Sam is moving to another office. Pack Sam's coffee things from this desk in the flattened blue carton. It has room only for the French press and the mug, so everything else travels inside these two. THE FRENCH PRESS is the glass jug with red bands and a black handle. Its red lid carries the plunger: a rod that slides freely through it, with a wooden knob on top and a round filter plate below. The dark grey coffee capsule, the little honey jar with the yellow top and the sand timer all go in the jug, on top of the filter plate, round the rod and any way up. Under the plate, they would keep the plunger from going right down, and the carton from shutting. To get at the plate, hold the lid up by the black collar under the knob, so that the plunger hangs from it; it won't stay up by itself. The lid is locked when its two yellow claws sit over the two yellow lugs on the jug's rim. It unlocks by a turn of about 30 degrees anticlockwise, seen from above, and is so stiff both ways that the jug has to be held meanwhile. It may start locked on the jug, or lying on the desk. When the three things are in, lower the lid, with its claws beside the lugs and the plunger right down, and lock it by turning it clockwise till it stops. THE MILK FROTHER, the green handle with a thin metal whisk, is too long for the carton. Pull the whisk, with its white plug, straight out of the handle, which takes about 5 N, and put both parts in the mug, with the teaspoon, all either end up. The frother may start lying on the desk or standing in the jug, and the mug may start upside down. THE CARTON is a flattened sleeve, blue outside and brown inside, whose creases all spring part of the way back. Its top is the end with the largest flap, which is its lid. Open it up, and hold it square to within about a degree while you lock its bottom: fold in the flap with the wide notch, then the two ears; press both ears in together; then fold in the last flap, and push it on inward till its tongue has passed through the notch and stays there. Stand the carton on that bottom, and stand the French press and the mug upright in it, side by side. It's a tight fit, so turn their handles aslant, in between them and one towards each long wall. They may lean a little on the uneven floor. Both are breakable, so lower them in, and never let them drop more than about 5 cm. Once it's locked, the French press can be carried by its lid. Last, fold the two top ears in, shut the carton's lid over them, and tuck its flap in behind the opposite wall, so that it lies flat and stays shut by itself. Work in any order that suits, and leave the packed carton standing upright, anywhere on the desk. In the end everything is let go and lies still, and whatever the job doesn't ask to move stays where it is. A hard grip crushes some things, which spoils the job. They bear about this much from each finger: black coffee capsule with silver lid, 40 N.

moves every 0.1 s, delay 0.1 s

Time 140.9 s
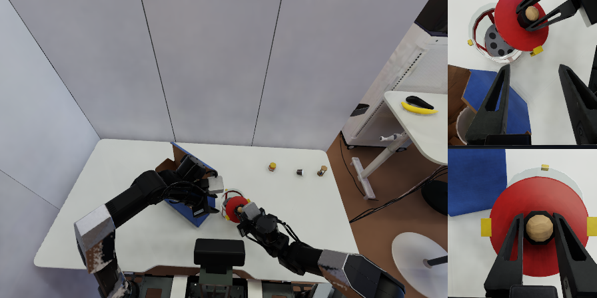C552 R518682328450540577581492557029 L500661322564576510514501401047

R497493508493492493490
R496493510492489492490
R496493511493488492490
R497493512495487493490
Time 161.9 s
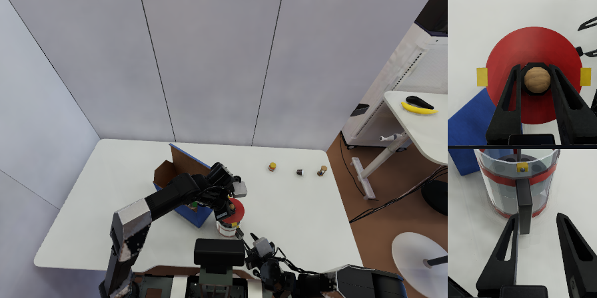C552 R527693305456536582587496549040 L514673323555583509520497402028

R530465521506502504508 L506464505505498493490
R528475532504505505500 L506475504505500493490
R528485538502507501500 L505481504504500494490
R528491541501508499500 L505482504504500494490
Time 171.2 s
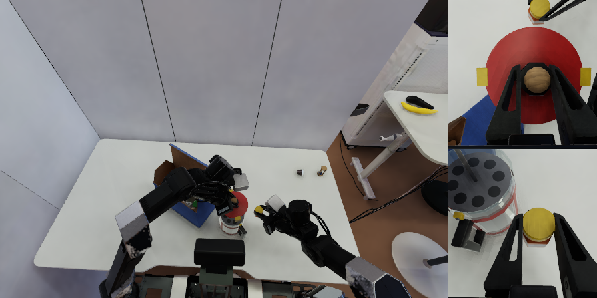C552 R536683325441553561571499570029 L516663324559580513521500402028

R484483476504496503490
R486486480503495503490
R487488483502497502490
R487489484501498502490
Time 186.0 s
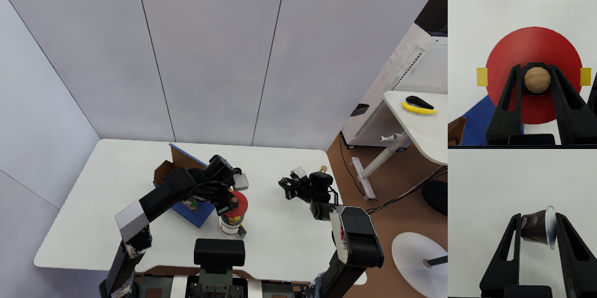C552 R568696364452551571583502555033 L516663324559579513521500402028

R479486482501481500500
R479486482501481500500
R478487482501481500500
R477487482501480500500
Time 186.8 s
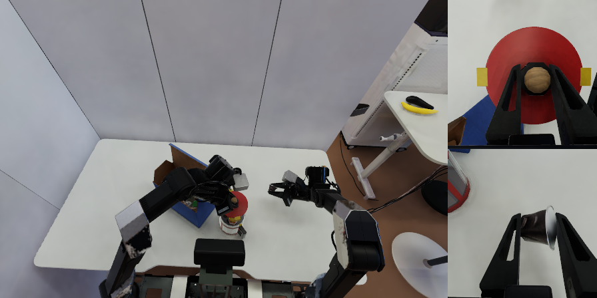C552 R551688349421550536541500591033 L516663324559579513521500402028

R475492482498480500500
R474492481498479500500
R474492482498479500500
R474494482498479501500
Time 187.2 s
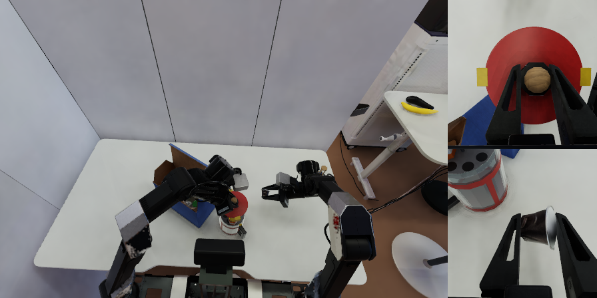C552 R543684343415550515517499598033 L516663324559579513521500402028

R474494482498479501500
R474495481498479500500
R474495481498479500500
R471500485497487500500
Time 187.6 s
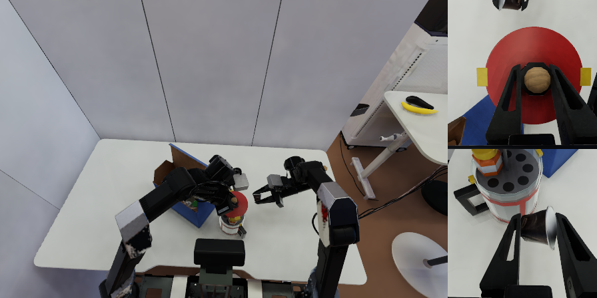C552 R533680335414550488485499599033 L516663324559579513521500402028

R467505490497496499500
R467504489
R471499487502497501500
R478497488502497501500
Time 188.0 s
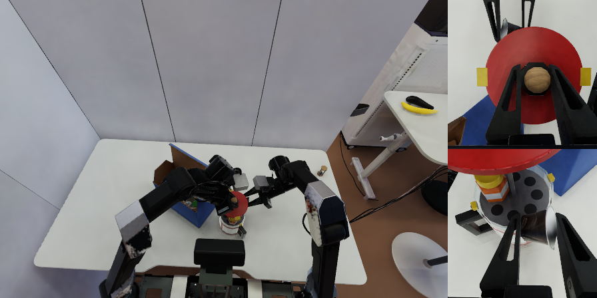C552 R522681333415550481480503598033 L516663324559579513521500402028

R482499490
R485501493
R490500494
R494503495
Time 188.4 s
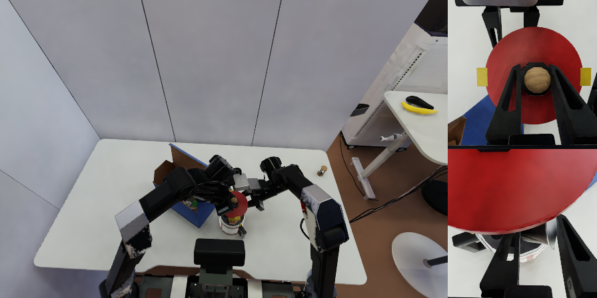C552 R516682330415550480478502598033 L516663324559579513521500402028

R497505497
R498506498
R499506498
R499506498
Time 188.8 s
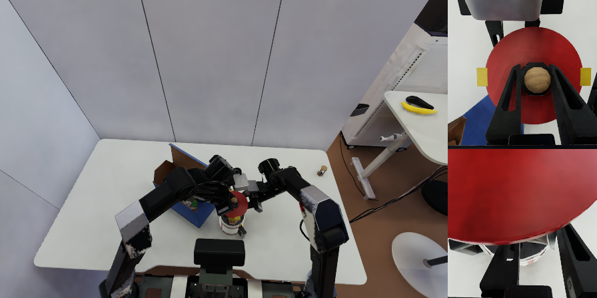C552 R515684330415550480478501597033 L516663324559579513521500402028

R499507498
R499504499
R499502499
hold
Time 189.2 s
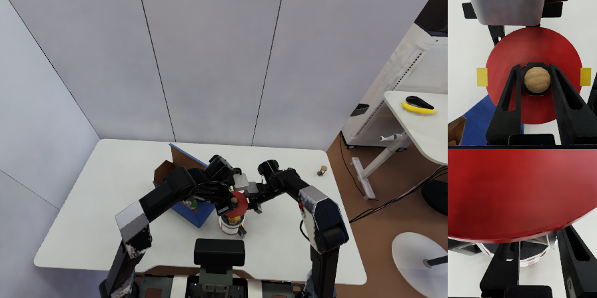C552 R515686330415549480477501597033 L516663324559579513521500402028

hold
hold
R500501500500500500514
R500501500500500500510
hold
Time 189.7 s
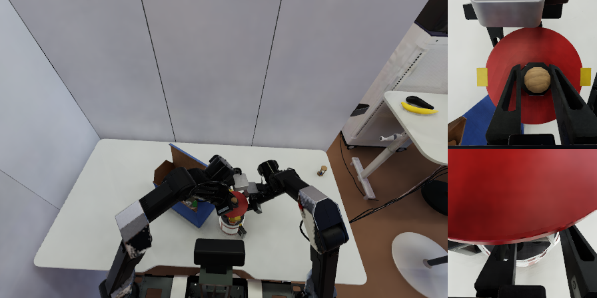C552 R515686329415549480477501597041 L516663324559579513521500402028

hold
hold
hold
R513497504
R526495508
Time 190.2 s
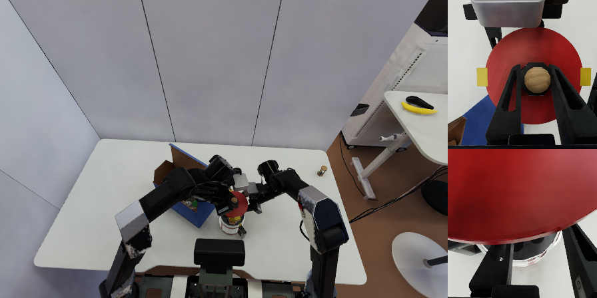C552 R515686329416550479476501597043 L516663324559579513521500402028

R536495513
R539497516499503499500
R534499515499503499500
R534502517499509500508
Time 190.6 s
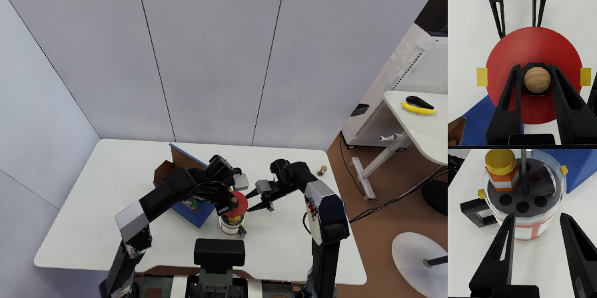C552 R527684331416550479475500597043 L516663324559579513521500402028

R536504519498515500508
R535503517499516500500
R536499516501516500500
R537499516502516500500
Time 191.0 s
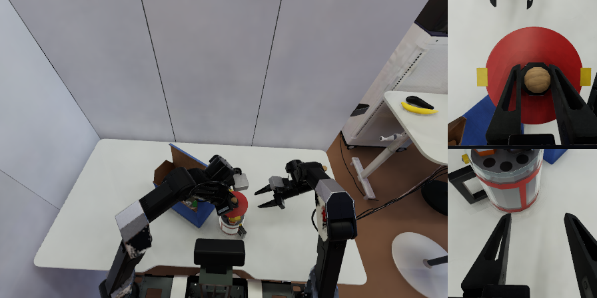C552 R539686337414550491491502600050 L516663324559579513521500402028

R535499515502515500500
R536499515501515501500
R537499516501516501500
R536500516501516500500
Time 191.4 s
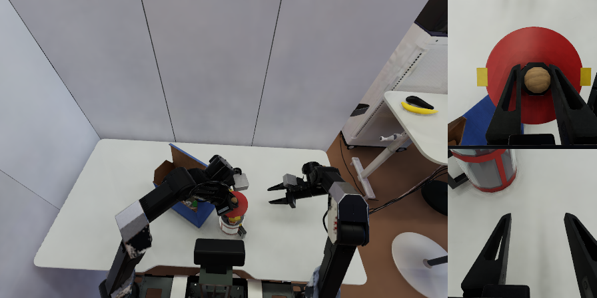C552 R552687342414550508510502599050 L516663324559579513521500402028

R536500515502516500500
R537500515502516500500
R535500514501515500500
R536500514501515500500
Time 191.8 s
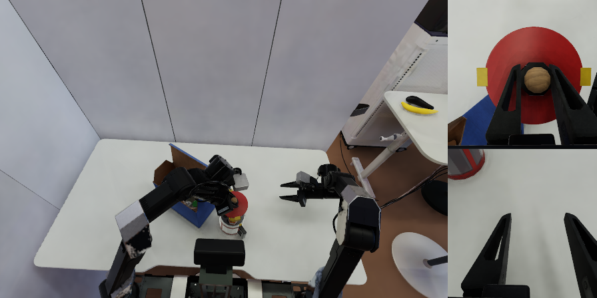C552 R564689348417550525530502595050 L516663324559579513521500402028

R538501515501516500500
R536501514501515500500
R536501513501515499500
R537502514501516499500
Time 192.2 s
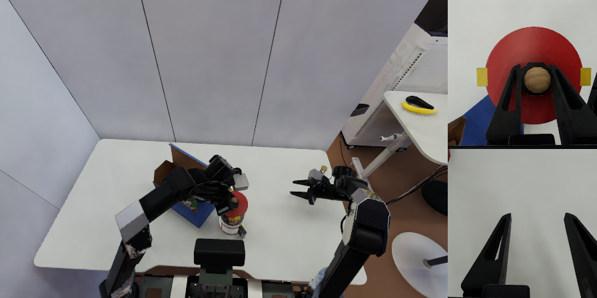C552 R577690353424550541548502588050 L516663324559579513521500402028

R535501513501514499500
R536501513501514499500
R538502514501516500500
R535503513501515500500
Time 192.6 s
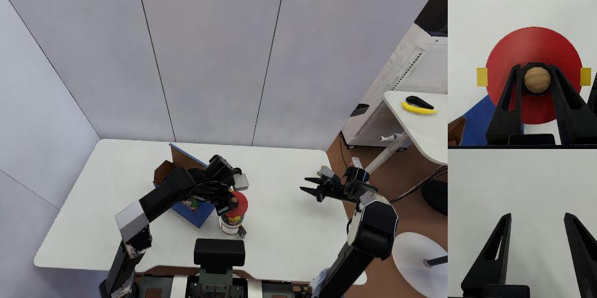C552 R590690358433550556565501576050 L516663324559579513521500402028

R535504512501514499500
R537504513500515499500
R535504512500514500500
R535505513500514500500
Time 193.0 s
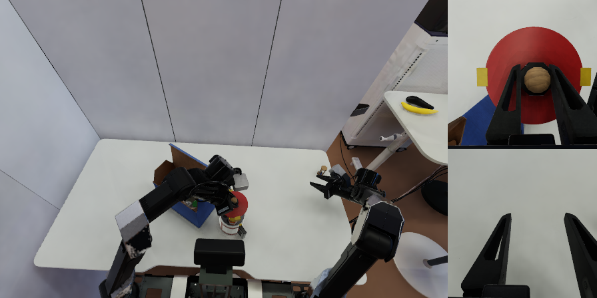C552 R603691363446550568579501562050 L516663324559579513521500402028

R536505513500515500500
R533505511500513500500
R521504506500508499500
R518504505500507499500
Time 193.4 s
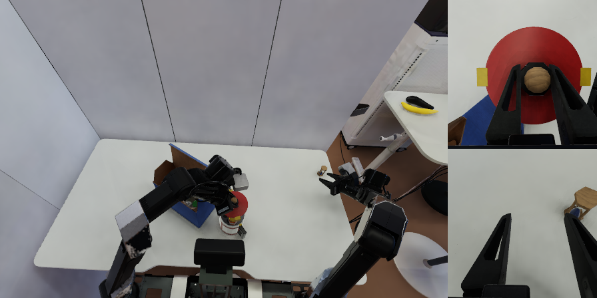C552 R615693368459550576588501547050 L516663324559579513521500402028

R517502506500507500500
R517502506500506500500
R515502505500505500500
R513501504500505500500
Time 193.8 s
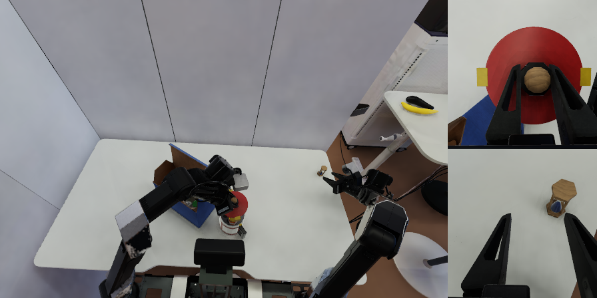C552 R620694369464550579591501540050 L516663324559579513521500402028

R511501503500504500500
R510501503501504500500
R510501503500504500500
R510501502500503499500
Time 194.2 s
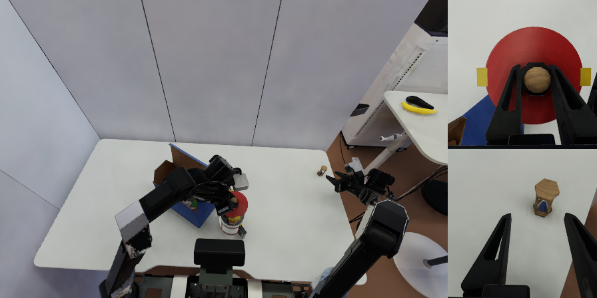C552 R624694371469550581594501535050 L516663324559579513521500402028

R508501502500503500500
R505500501
R503500500
R502500499
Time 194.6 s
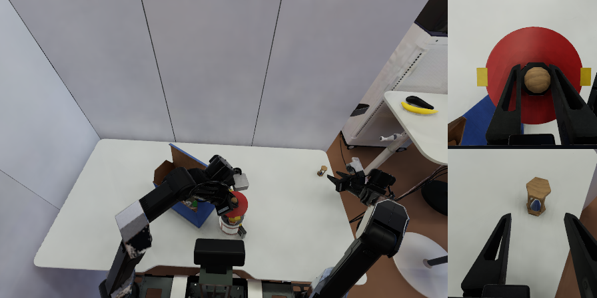C552 R626694372471550582595501532050 L516663324559579513521500402028

R502499499
R502499500
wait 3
R497500500500508500500
R494501501500516500500
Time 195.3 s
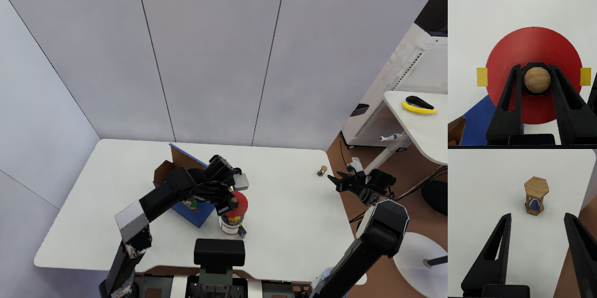C552 R628695372475550583596501528050 L516663324559579513521500402028

R486498500500516499500
R482494502501515498500
R482493502502516498500
R481494502502516499500
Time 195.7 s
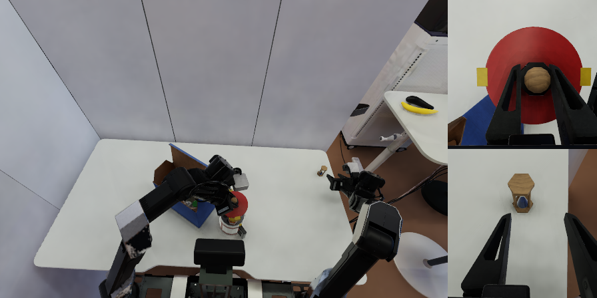C552 R627696372499551586600501500050 L516663324559579513521500402028

R480495502501515499500
R480496503501515499500
R480496504501514499500
R480497504501512499500
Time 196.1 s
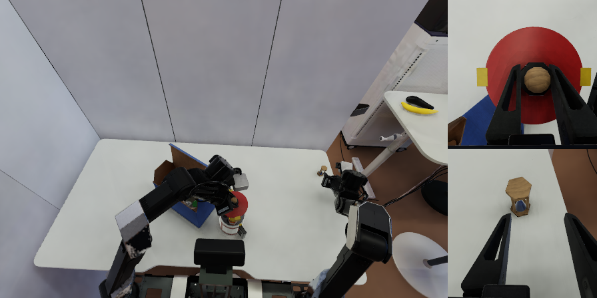C552 R625696372524551582596500472050 L516663324559579513521500402028

R482497504501507500500
R484498503501508500500
R487499502500513500500
R485499503500508500500
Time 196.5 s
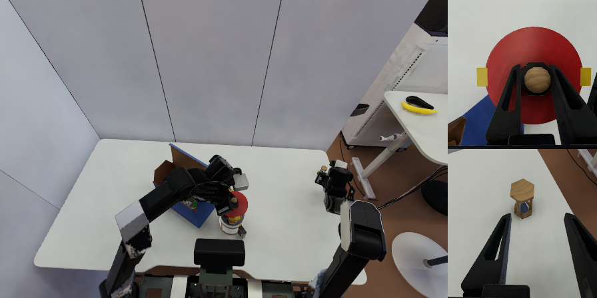C552 R622695372540550577589500454050 L516663324559579513521500402028

R486499504
R492500502
R496501501
R497501501
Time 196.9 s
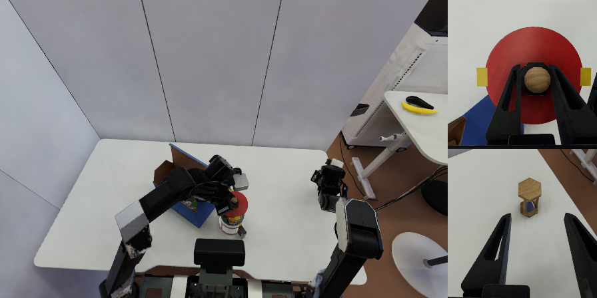C552 R619695373543550575587500450050 L516663324559579513521500402028

R497501501
R497501501
R498501501
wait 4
R503505510 L500500500500500500490
R505510518
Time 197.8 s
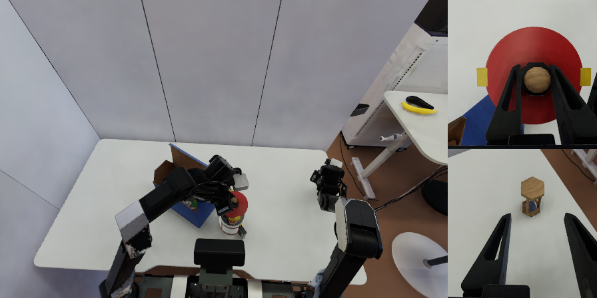C552 R619695374543550575587500450050 L516663324559579513521500402028

R505512515
R506514512
R507510512
R507509512
